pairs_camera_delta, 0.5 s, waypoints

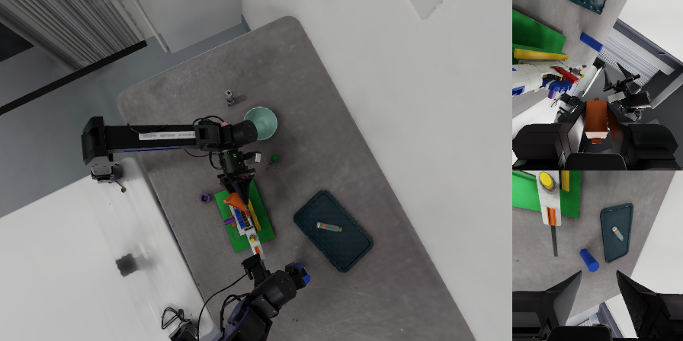R 88 289 702, 47 2 88, 76 -52 -40, 59. L -40 85 718, 27 96 8, 56 -9 -83, 30. Camera 936, 0 -11 -99

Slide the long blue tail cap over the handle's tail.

R: position x=+51 y=+36 z=+101 rotation rx=-29.6 ry=-10.3 rz=-1.1 grip=+1 | L: position x=+0 y=+0 z=+0 rotation rx=-0.1 ry=+0.1 rz=+0.0 grip=-30
